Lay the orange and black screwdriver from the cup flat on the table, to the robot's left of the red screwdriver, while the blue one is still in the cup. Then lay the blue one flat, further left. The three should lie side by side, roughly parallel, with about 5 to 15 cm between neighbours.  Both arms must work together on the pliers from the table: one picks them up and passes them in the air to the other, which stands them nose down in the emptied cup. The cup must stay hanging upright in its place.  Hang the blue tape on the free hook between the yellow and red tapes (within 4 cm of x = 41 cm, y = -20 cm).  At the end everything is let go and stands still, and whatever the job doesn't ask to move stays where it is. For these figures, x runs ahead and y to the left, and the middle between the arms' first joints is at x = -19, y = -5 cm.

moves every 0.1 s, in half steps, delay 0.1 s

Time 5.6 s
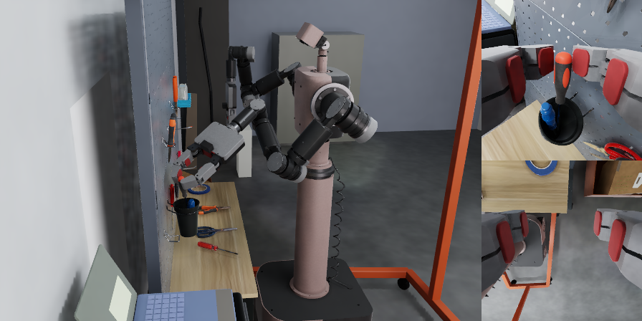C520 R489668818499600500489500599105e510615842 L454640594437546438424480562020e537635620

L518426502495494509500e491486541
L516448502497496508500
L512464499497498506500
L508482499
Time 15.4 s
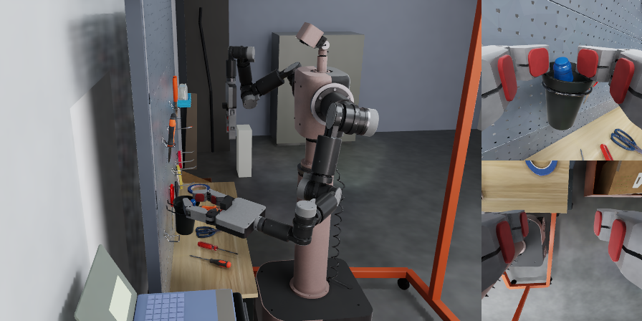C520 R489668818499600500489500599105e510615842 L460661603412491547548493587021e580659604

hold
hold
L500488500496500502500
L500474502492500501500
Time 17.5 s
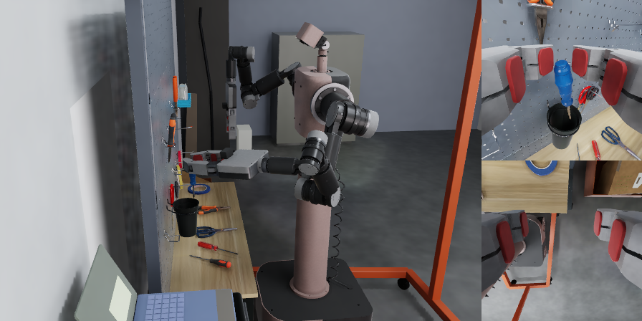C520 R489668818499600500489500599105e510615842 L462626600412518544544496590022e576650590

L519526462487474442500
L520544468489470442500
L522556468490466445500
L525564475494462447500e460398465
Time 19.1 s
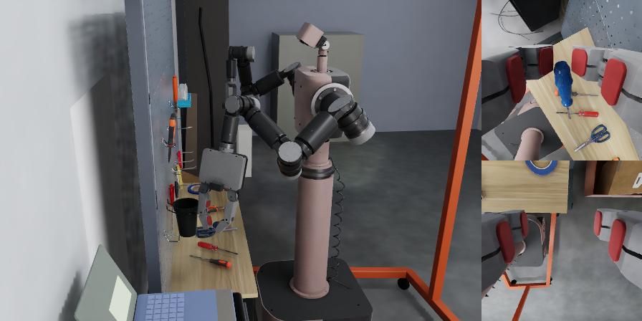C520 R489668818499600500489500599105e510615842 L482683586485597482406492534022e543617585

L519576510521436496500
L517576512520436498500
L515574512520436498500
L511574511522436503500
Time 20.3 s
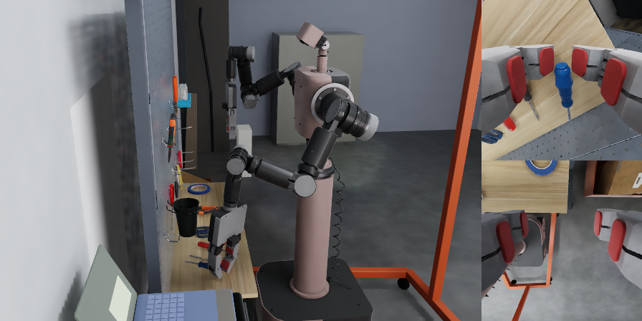C520 R489668818499600500489500599105e510615842 L487728592486599507438497421022e556646596

L502526500
L502510500500500500510e496506520
L502500500500500500510e493504521
L498498504500500500513
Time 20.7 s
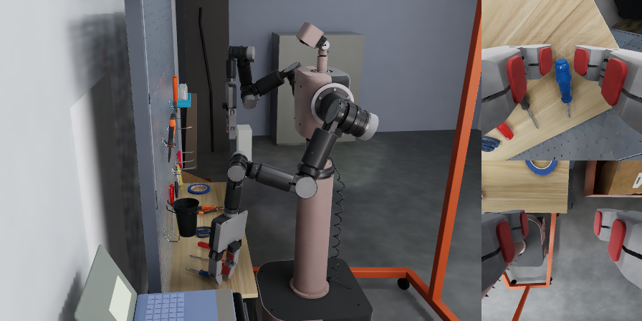C520 R489668818499600500489500599105e510615842 L487733592487599507438497421030e557648599

L498496502500500500512
hold
hold
hold
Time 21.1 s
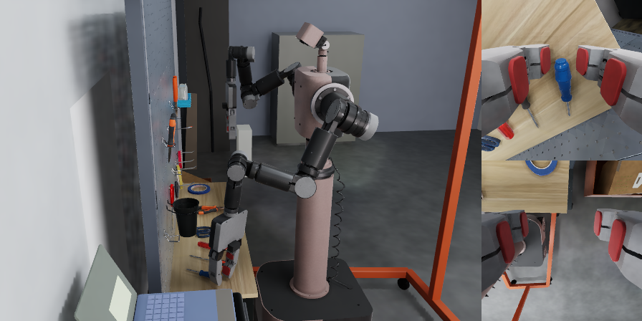C520 R489668818499600500489500599105e510615842 L487733593487599507438497421041e557648600

hold
hold
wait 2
R497508490498512500500 L500488500
R493514477496522500500 L500476500
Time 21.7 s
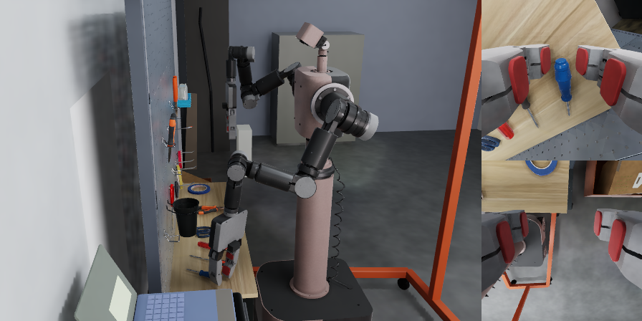C520 R489669818499600500491500600105e510616843 L487732593487599507438497421042e557648600

R489524460492538499500e504502515 L498462500
R486534448490552497500e506508517 L500452500
R484540448490560497495 L498460500e482490516
R485540440490564499495 L496472500e482492520
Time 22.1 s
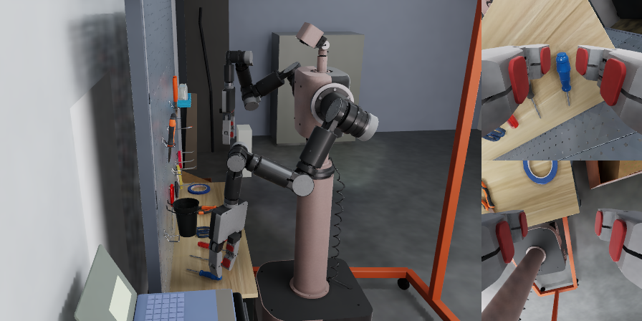C520 R486675808499600494524506597102e511618843 L488724593487599507438497421042e555646600

R485540436490564497500 L498486502
R486540434488562497500
R487540436490562499492
R487540436490562499491
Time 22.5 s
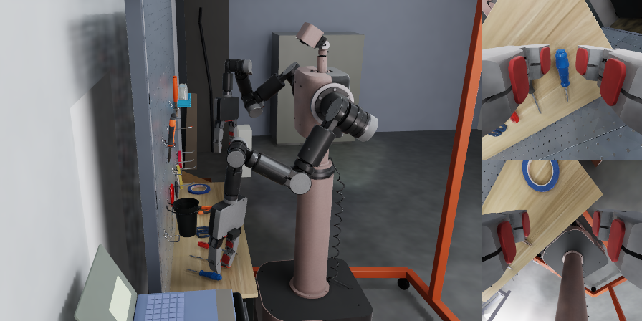C520 R482683795495599487568513572094e512626837 L487721593487599507438497421042e553645602

R485538436490564497500
R487538436490564497500
R490538434488562499494 Le492500513
R490538434488562499493 Le492500515
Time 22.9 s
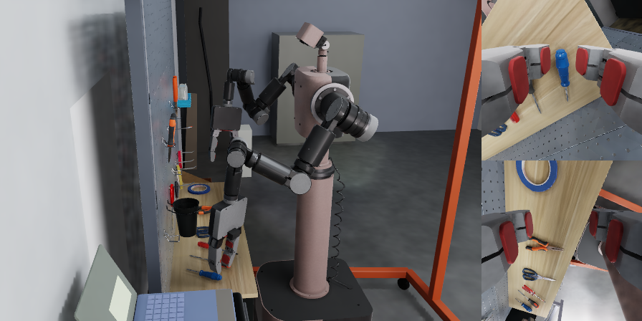C520 R478692781489598484595516528087e515635827 L487721593487599507438497421042e553645602

R489538436488562497500
R490540434488562497500
R489540436488562499493
R492538435486562498493
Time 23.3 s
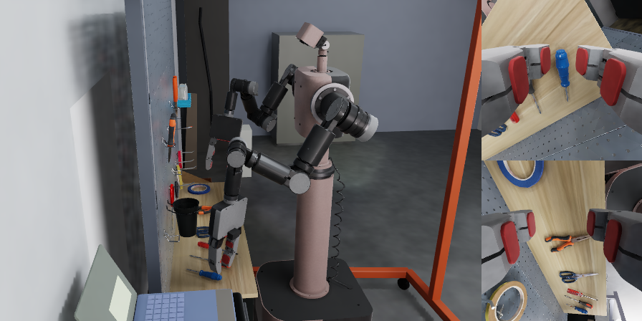C520 R475700767481597482596515478080e521644816 L487721593487599507438497421042e552645603

R492538435486564498500
R492540435488564501500
R491538437486562500500
R493538437486562500500
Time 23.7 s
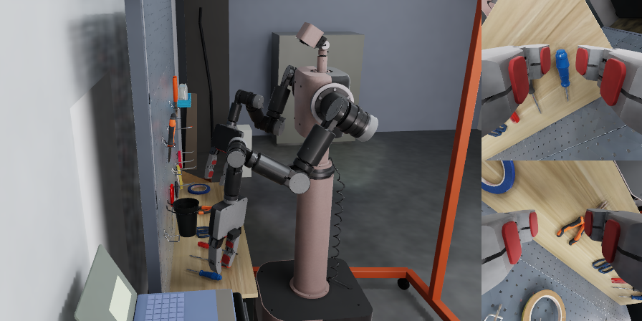C520 R472708753472595484573510433077e530650804 L487721593487599507438497421042e552645604

R493538439486562502500
R495536437486560502500
R496538447488552501500 Le495498509
R497538457490544501500 Le495498511
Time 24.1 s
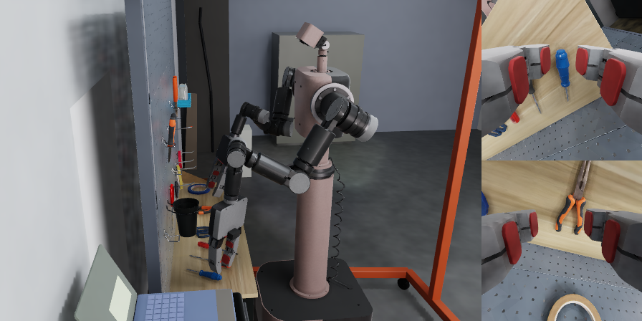C520 R470716740464592489534502406077e539652793 L487721593487599507438497421042e552645604

R501540478496524502500
R501540490e499506510
R500524498e492504513
R499506506
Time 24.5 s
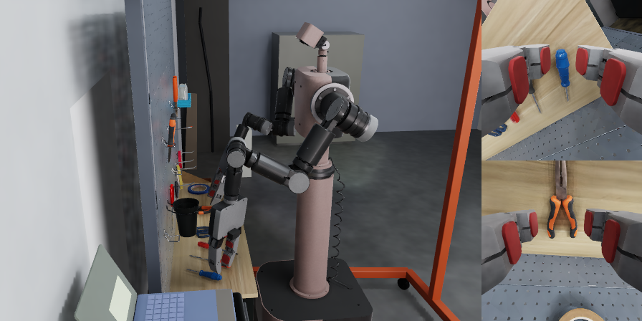C520 R470724735462592492519499402077e541652789 L487721593487599507438497421042e552645605

hold
hold
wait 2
R498516498498500500495
R496530498498500500495
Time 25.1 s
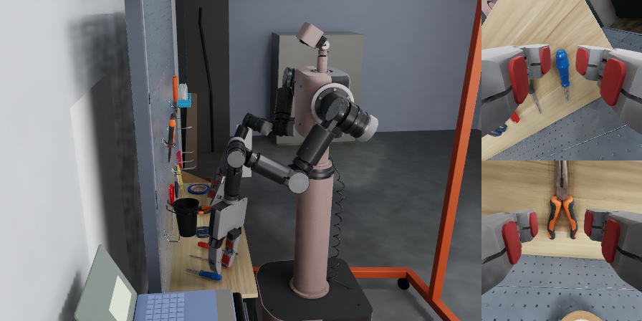C520 R469725735461592491520499402073e541652790 L487721593487599507438497421042e552645605

R498534500
R498534498
R500524498500500498492
R502514502500500498493
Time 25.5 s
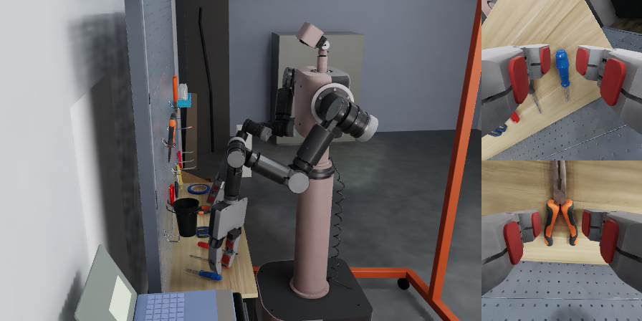C520 R469731734461592491520498402064e542653791 L487721593487599507438497421042e552645605

R500506500500500500489
R500504500500500500488
R500504500500500500488
R500506500500500500491
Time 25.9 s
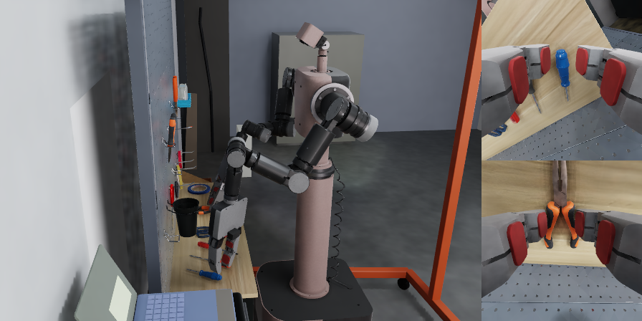C520 R468733734462592491520498402045e542653791 L487721593487599507438497421042e552645605

R502506500500500500495
R500506500500500500489
R500508500500500500492
R500506502500500500487
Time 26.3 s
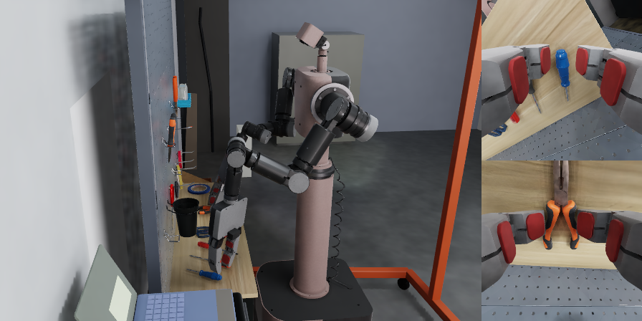C520 R469734734462592490520498402027e542653792 L487721593487599507438497421042e552645605

R502504502500500500481
R502504500500500500491
R500490500
R500474500
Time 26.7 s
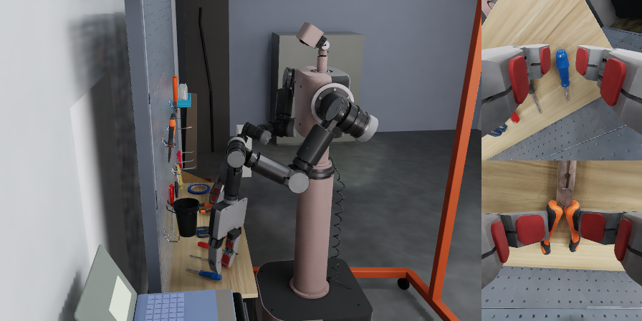C520 R469735735462592490520498402009e542654792 L487721593487599507438497421042e552645605

R500458498
R500446498
R498450498
R498458498
